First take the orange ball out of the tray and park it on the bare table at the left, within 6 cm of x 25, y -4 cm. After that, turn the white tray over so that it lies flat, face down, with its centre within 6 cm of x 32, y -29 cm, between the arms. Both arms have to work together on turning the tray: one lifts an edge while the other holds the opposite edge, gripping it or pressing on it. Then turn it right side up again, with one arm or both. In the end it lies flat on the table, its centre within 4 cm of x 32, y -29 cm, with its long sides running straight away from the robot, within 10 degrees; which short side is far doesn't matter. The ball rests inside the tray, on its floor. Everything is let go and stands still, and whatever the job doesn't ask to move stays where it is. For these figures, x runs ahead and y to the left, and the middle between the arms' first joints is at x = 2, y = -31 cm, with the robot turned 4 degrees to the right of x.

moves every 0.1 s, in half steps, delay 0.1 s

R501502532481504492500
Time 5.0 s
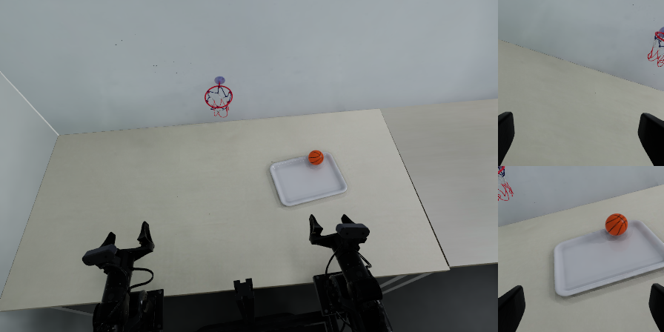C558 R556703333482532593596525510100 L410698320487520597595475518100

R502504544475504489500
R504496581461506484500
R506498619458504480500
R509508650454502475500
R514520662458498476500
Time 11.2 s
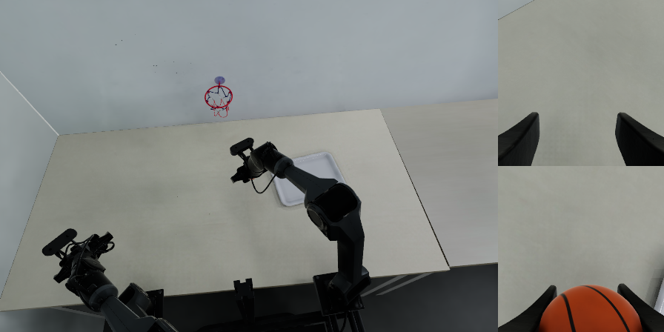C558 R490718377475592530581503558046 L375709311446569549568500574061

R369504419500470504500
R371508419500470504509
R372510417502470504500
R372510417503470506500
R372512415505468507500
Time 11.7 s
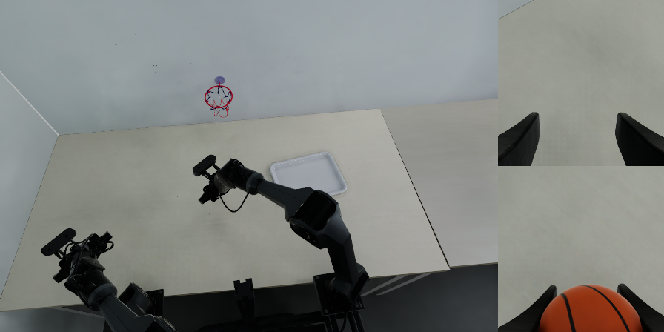C558 R462719360465591525566505575047 L375709311447569549567499574061

R370512417507468509500
R370514417507468511500
R370516415509468511500
R374520413511468513500
R374526411513468513500
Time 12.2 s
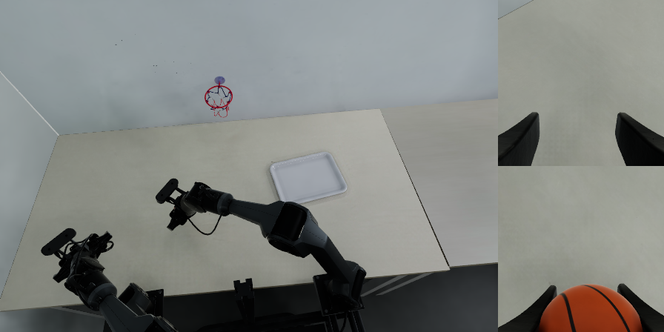C558 R437722344455587520549505587047 L375709311447569549567499574061

R380542414515466514500
R386556418515466514500
R414566439513472509500
R440568458512480505500
R469554485508488503500
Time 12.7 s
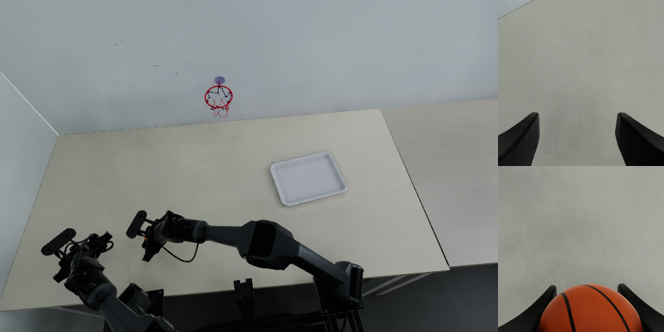C558 R414735324445582513528503596047 L375709311447569549567499574061

R486538503506494503500
R493516509506496503500
R495504510
R497500510
R499502508
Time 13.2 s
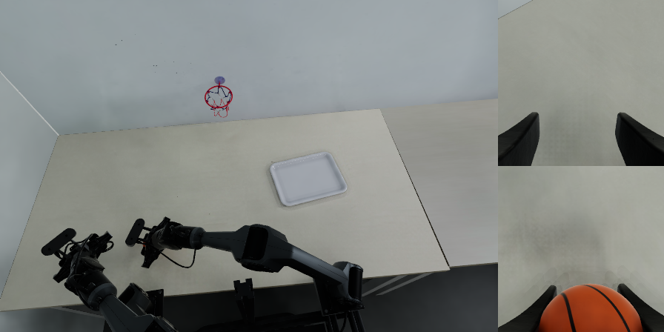C558 R412740324444581513526502597047 L375709311447569549567499574061

R499502508
R499502508
R501502508
R501500506
R501500506
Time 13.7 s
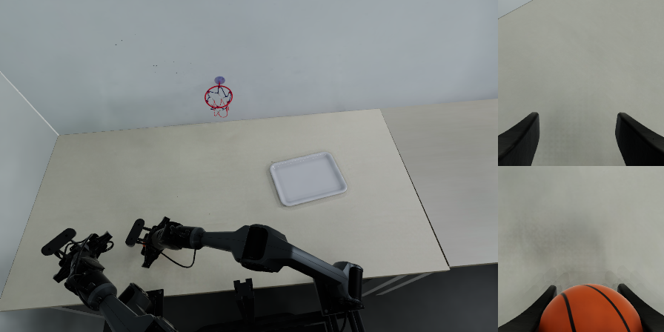C558 R412740324443581514525501597047 L375709311447569549567499574061

hold
hold
hold
hold
hold
R500498498500500500540
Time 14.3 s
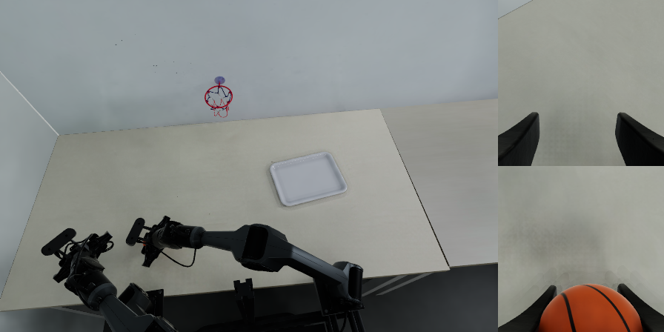C558 R412740325443581514525501597047 L375709311447569549567499574061

R500498500500500500540
R521474494500502502538
R539450490500502502519
R578430508489518513508
R604418528480536522500
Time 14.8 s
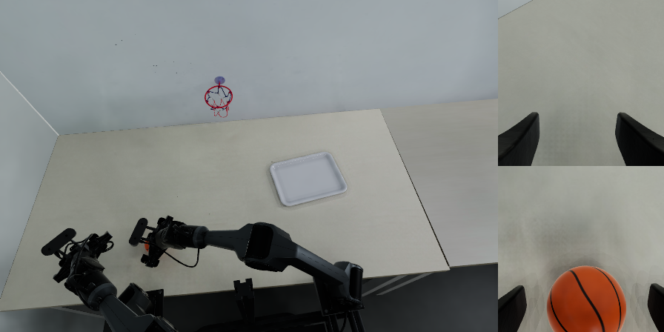C558 R418735324443581515525500597098 L375709311447569549567499574061

R623428552477550532500
R632440563474558536500
R634454564478558538500
R636460564482558538500
R638466564486558539500
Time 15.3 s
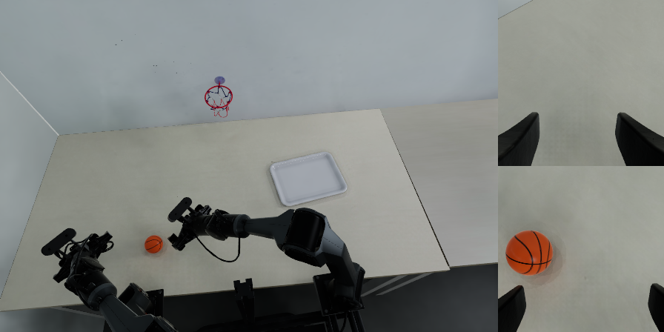C558 R447723336434570528556521580099 L375709311447569549567499574061

R640468564488558539500
R643470562488562541500
R645472561488564541500
R647474559488568541500
R651476557490570539500
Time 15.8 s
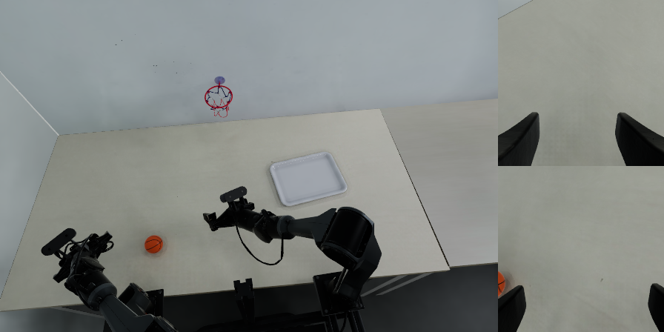C558 R477718348435555552576543549099 L375709311447569549567499574061

R653478555490574539500
R655482554492576539500
R658484550494578538500 L523502512498514498500
R658488548494578536500 L544502522494526497500
R656492544494578536500 L562502528494534497500
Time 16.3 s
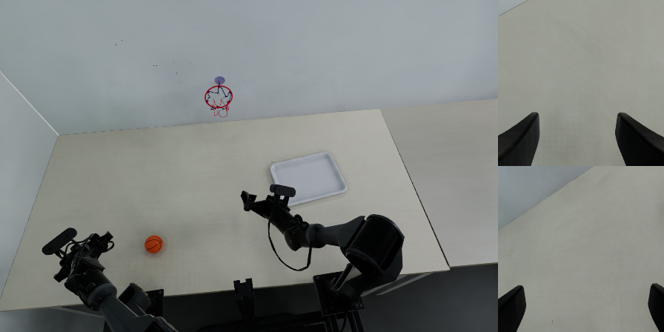C558 R505715357454545577578562510099 L376710312449570550570499571061

R655496540496580536500 L565498529494536497500
R649502533497580534500 L566498527494536499500
R648508529497580534500 L566498525494536497500
R644520522495580534500 L564498522494536497500
R639534516493578531500 L564496520496536498500
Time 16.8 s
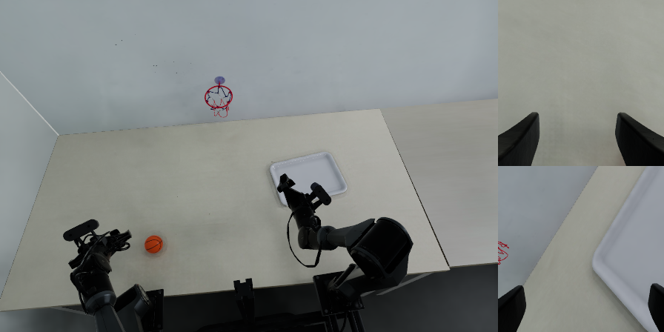C558 R538714366496539592552579469099 L391710318468575559588500548061

R632552507491578531500 L564496520496536498500
R624564502491578531500 L564496520496536500500
R588566501496562524500 L564496520496534500500
R558564500498546518500 L564496518494534497500
R528542499501526510500 L541498510496522498500
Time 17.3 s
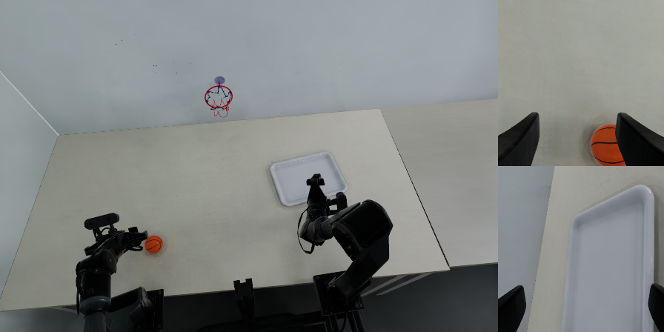C558 R558724367529545584520583448099 L404710323484576562597499525061

R514522499501514506500 L520500504498510500500
R508508499500506502500 L506502501
R506504499
R506504499
R504504498
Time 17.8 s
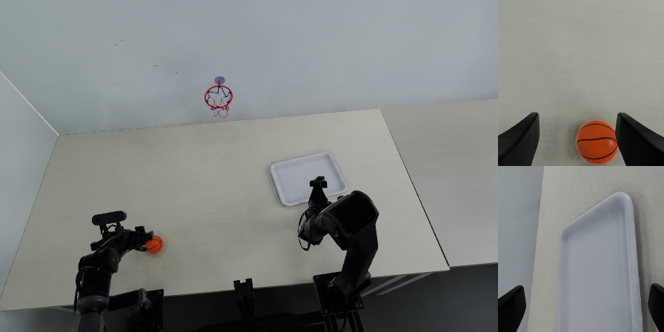C558 R560728367534546582514584448099 L407709323489577562598499518061

R502504498
R502504498
R502504498
hold
hold
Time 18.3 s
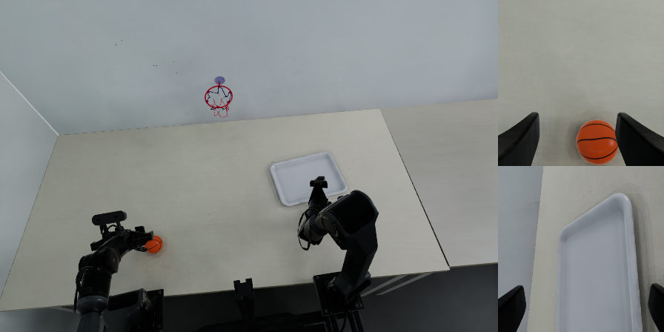C558 R560728367534546582514584447099 L407709323489577562598499518061

hold
R496506500
R494512499
R492514499
R490512499502502502500
R490510501
R492512501
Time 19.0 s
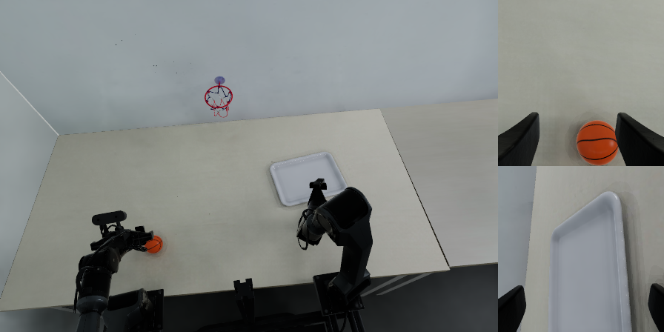C558 R560731366536547581512583446099 L407709324489577563598499518061

R494508501
R494508503
R492510503
R492508503
R489508505
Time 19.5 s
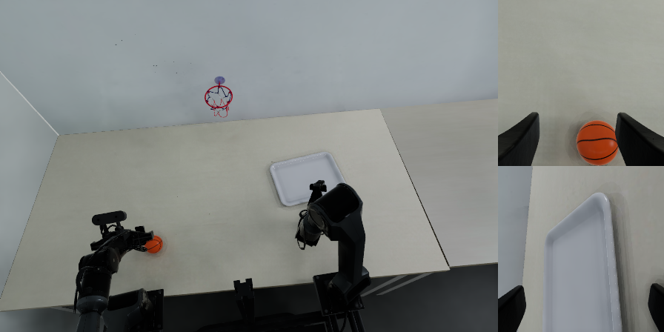C558 R561734366538546580511584447099 L407709323489577562598499518061

R490514503
R488516501
R500500500500500500500
R500500500500500500500
hold
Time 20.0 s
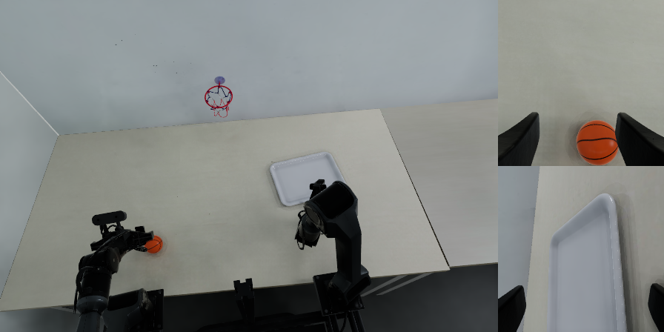C558 R561733367538543582512585449099 L407709323489577562598499518061

R496502500
R492502515
R487502529
R486502539
R486502543
R491502527
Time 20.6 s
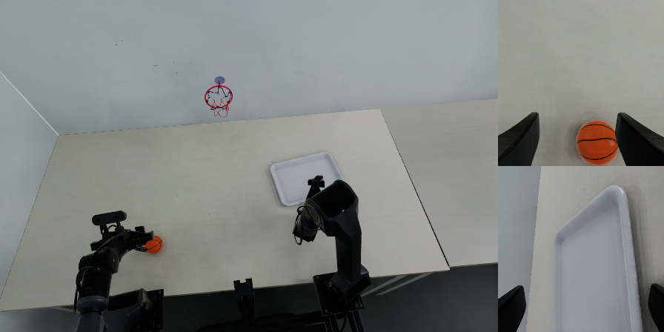C558 R559733373538543582511586449099 L407709323489577562598499518061

R495502514
R496504504
R496502502
R496502502
R496502502
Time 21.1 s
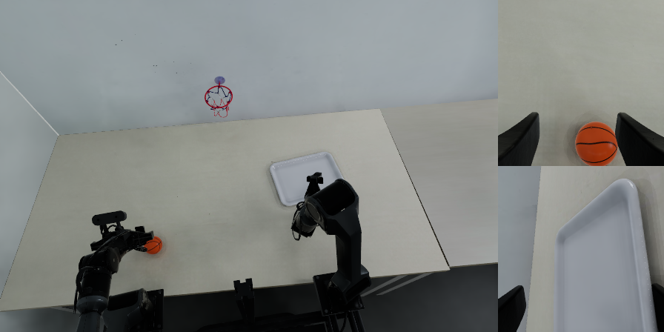C558 R559733374539544581511585449099 L407709323489577562598499518061

R496502502
hold
hold
hold
R498500502500498502460 L500498500
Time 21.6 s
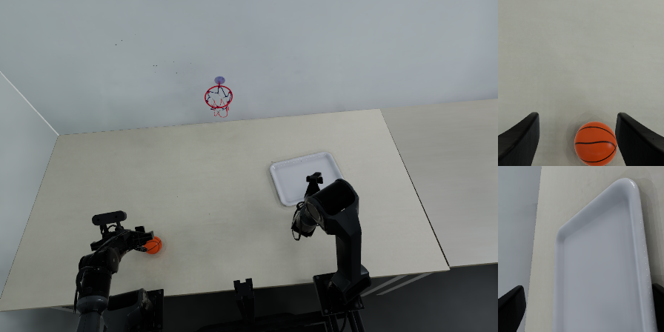C558 R559733374538544581512585449099 L407709323489577562598499518061

R498498504498498502460
R497490508500498502460
R499484510502498500460
R499476514506498501460
R496474516506496501464
